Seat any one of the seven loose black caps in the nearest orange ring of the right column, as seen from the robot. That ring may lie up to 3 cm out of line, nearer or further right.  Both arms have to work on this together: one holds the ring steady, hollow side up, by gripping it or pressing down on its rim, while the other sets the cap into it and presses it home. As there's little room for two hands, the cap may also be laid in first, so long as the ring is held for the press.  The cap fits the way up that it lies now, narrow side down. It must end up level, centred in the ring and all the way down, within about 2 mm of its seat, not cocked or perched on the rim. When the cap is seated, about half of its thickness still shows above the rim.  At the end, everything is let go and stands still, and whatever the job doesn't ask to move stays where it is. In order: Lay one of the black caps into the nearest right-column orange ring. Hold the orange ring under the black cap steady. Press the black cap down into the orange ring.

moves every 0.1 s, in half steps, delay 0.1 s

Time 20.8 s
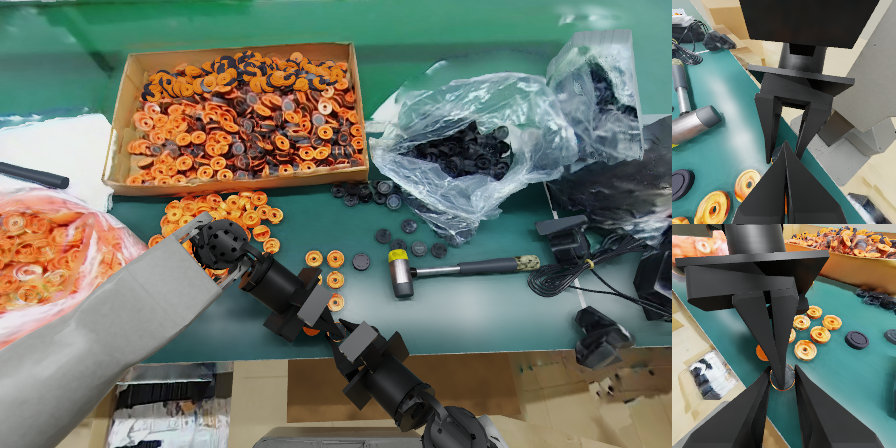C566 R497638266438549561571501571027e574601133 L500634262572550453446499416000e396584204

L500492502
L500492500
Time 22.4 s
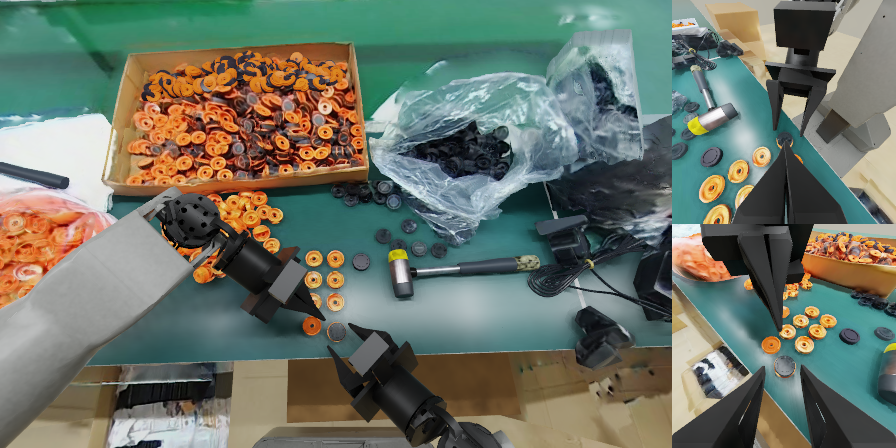C566 R500634262438549561571501571041e577599128 L492626268573550454446500416000e392580206

R519494480 L485500509e486482513
R515494483 L490502506e486482513
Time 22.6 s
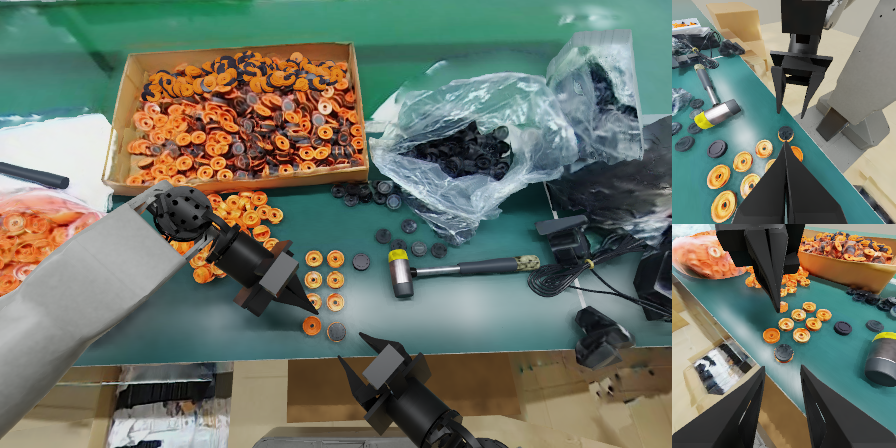C566 R503634259438549561571501571041e579597126 L491625270573550454446500416000e391580206

R516492485 L485500509
R520492485 L486496513
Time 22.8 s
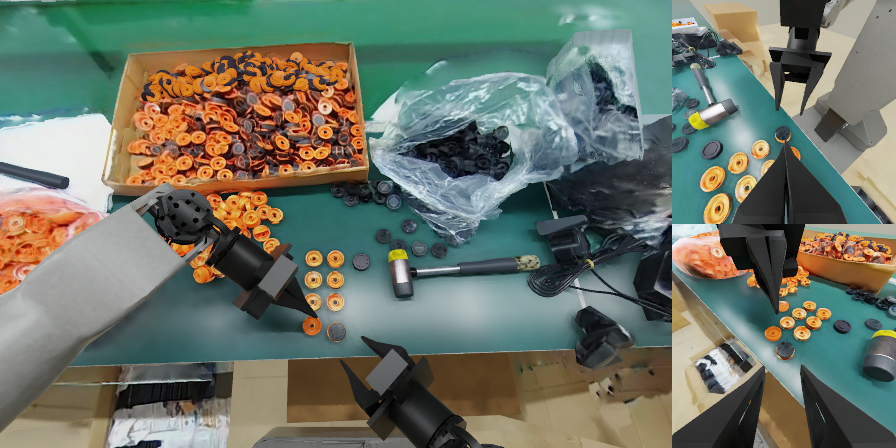C566 R504632257438549561571501571041e580596124 L490626269573550453446499416000e390578207

R518498484 L490498508
R514496487 L493502504
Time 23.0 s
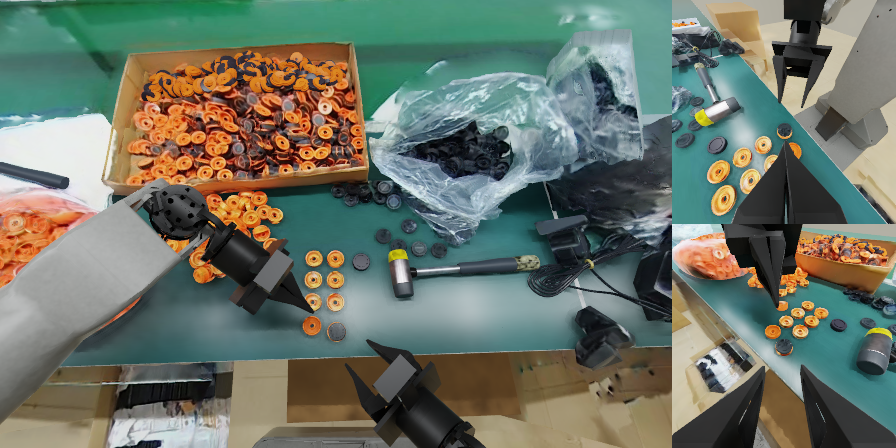C566 R506632256438549561571501571041e581595123 L489625270573550453446500416000e389577208

R513494489 L493502502
R513494491 L493502504e489486510
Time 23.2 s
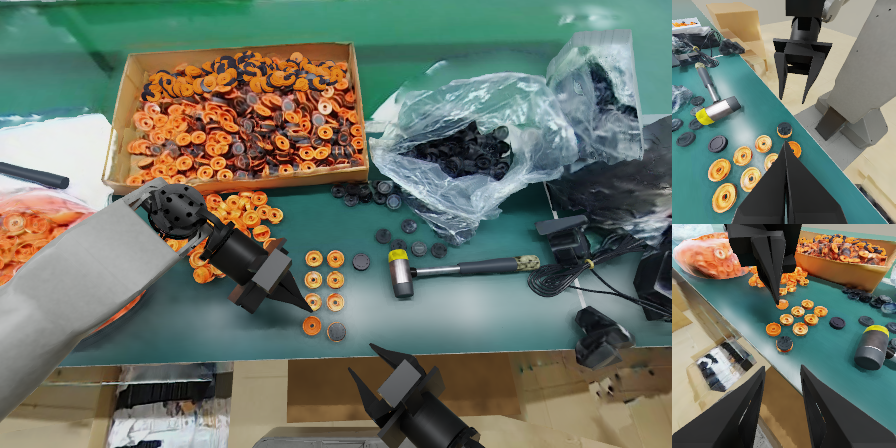C566 R507631255438549561571501571041e582595121 L488625270573550453446500416000e389577208

R515496489 L493500504e487484511
R510500492 L490500508
